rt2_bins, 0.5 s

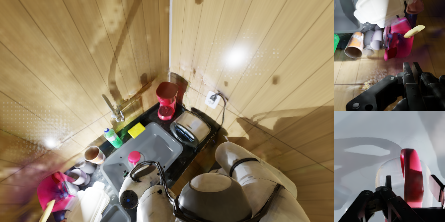R 410 10 72, 44 -24 -86, 48 88 0, 58. L 353 336 502, 50 0 -87, 1 100 0, 9. Camera 150 0 921, 43 -43 -79, -71 -70 0

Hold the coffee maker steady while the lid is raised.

0 128 128 128 128 128 128 91 128 128 128 128 128 128 254
